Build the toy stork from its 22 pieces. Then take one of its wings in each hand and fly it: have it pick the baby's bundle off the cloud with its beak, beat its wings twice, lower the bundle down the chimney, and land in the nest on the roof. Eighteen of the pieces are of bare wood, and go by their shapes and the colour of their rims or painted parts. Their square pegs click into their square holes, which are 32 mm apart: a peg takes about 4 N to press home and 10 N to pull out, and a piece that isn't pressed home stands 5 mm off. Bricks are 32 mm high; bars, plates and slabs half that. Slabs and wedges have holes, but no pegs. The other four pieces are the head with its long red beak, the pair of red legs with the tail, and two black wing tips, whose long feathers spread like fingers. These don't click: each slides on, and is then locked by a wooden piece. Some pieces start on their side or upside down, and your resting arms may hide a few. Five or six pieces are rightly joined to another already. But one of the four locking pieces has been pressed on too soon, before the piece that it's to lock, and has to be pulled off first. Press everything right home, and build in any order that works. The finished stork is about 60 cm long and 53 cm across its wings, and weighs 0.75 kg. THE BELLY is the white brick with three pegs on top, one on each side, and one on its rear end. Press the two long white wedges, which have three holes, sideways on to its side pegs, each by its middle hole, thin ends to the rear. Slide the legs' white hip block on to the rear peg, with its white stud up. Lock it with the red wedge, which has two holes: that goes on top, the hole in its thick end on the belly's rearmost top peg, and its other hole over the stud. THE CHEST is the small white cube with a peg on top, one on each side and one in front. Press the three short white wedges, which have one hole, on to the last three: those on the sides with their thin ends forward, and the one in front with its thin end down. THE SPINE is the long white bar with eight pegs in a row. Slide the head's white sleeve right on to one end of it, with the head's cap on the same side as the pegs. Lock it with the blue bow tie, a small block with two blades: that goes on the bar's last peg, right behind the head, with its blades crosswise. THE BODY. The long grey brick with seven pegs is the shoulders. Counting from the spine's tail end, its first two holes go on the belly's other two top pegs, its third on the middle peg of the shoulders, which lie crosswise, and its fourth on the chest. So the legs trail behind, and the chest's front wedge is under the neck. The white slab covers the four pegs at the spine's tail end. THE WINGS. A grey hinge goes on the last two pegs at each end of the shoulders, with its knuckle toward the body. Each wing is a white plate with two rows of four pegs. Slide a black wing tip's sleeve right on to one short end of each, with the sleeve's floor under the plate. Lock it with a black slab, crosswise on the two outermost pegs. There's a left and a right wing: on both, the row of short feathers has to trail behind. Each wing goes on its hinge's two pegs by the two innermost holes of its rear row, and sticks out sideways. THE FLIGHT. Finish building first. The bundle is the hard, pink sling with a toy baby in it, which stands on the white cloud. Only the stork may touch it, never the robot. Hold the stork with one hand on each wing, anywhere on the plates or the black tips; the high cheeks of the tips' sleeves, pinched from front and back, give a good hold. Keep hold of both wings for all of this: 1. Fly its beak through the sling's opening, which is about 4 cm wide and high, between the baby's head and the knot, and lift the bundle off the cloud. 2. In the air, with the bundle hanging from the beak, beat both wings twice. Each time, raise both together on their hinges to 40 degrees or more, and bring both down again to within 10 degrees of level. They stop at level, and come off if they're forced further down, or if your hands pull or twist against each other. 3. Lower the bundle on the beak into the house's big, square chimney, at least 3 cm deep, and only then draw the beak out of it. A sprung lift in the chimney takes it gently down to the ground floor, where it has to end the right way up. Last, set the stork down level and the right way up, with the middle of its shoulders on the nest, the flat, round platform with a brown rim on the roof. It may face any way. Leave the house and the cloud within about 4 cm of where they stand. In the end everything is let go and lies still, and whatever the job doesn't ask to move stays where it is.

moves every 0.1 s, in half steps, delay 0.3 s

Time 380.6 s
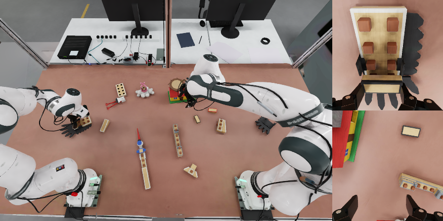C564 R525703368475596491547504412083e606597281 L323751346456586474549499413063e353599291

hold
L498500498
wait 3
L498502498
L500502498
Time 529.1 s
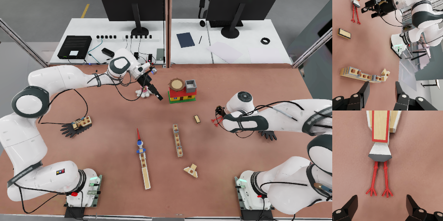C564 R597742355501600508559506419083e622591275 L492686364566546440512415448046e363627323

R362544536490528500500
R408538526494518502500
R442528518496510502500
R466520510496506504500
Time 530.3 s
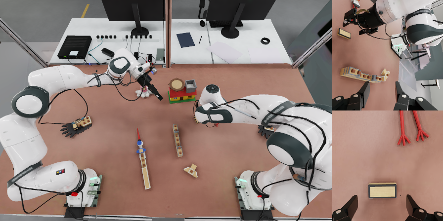C564 R559747362500600500531500405083e601601285 L492686364566546440512415448046e363627323

R502496502
R504494500
R504494500
R504496500
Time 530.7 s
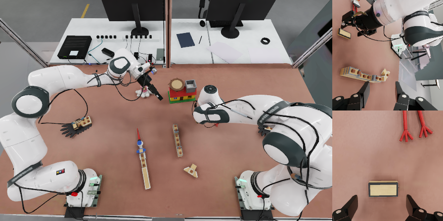C564 R558748362501600499532499405083e599603286 L492686364566546440512415448046e363627323

R504496500
R504496500
R504496500
R504496498
R504496498
R502496498
R502496496
R502498496
R502498496
R504500496
R502500496
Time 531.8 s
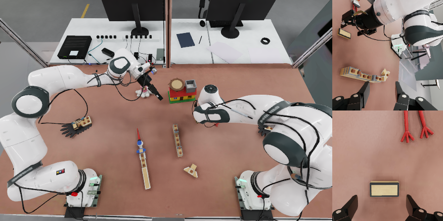C564 R558748363500600500532500405083e599602286 L492686364566546440512415448046e363627323

hold
hold
R500522500
R500542502
R500560502
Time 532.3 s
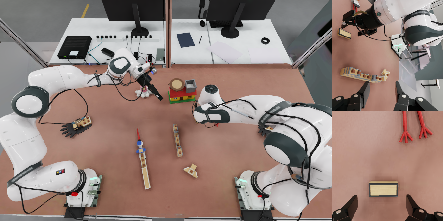C564 R558748362500600499532499405083e599602286 L492686364566546440512415448046e363627323

R496576508
R494576510
R492570512
R490550514
R486534516
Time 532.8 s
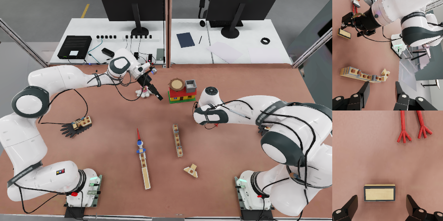C564 R559753361500600498532498405083e598604287 L492686364566546440512415448046e363627323

R484520518
R484514520
R484514518
R484516516
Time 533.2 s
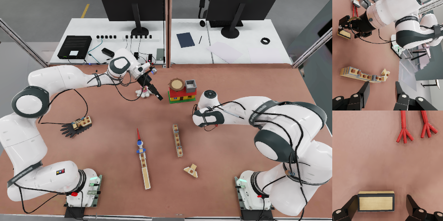C564 R560758360501600498532498405083e595607290 L492686364566546440512415448046e363627323

R488516514
R492516510
R496512508
R498506504
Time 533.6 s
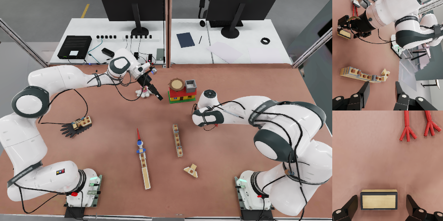C564 R559758361500600499532499405083e595607290 L492686364566546440512415448046e363627323

hold
R500494498
R500494498
R502494496
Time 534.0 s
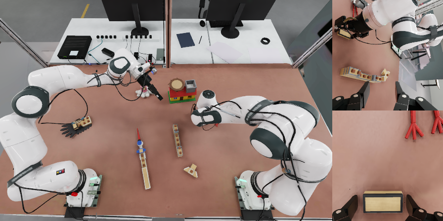C564 R558761363500600499532499405083e594609292 L492686364566546440512415448046e363627323

R502494496
R502494496
R502494496
R502494496
R502494496
R502494496
R502496496
R504498494
R504500494
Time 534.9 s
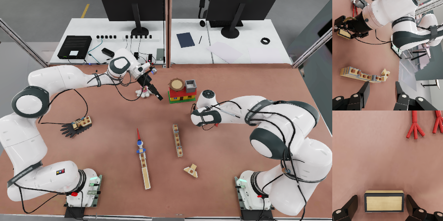C564 R558761363500600500532500405083e594609292 L492686364566546440512415448046e363627323

R504500494
R502500496
hold
hold
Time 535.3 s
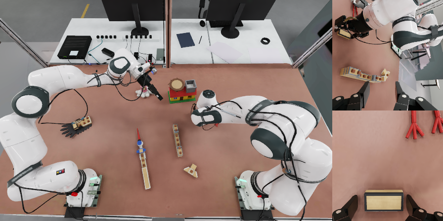C564 R558760363500600500532500405083e594609292 L492686364566546440512415448046e363627323

hold
R500500500500500500460
R500500500500500500460
R500500500500500500460
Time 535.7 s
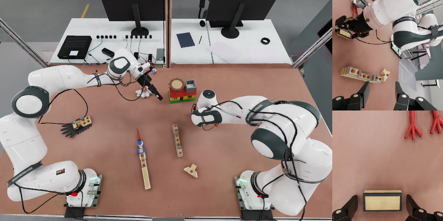C564 R558760362500600499532499405083e594609292 L492686364566546440512415448046e363627323

R500500500500500500460
R500500500500500500460
R500500500500500500460
R500500500500500500460
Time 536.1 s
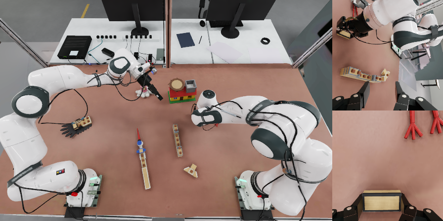C564 R558760362500600499532499405064e594608292 L492686364566546440512415448046e363627323

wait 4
R498488504
R496474508
R506448506500498500490
R520424502500494498490
R570420494502484498490
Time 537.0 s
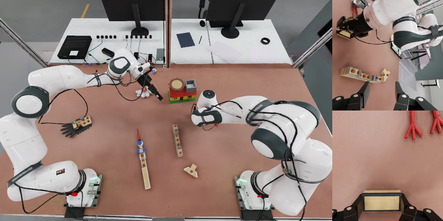C564 R558760362500600500532500405064e595608291 L492686364566546440512415448046e363627323

R616426482502476496490
R660444470502468496490
R686456462500462496490
R696466462502460496490
